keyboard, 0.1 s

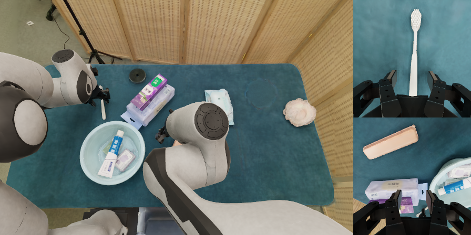R -31 626 215, -30 91 28, -70 -1 -72, 42. L -364 823 407, 0 100 -2, 97 1 24, 52. Camera 854, 0 93 37, 100 0 0

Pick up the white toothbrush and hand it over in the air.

R> x1 L> x8
